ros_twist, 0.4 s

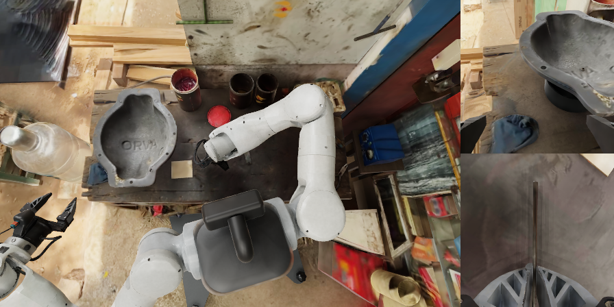R 310 5 30, 7 15 -99, 92 39 12, 2. L 248 512 278, 73 -39 -56, -47 -89 1, 80. Camera 42 12 1095, 25 -7 -97, -27 -96 0

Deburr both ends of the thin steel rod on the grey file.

right_twist: {linear: {x: 0.033, y: -0.049, z: 0.074}, angular: {x: 0.36, y: -0.38, z: 1.33}}
right_gripper: {position: 0.000}
left_twist: {linear: {x: 0.000, y: 0.000, z: 0.000}, angular: {x: 0.00, y: 0.00, z: 0.00}}
left_gripper: {position: 0.080}
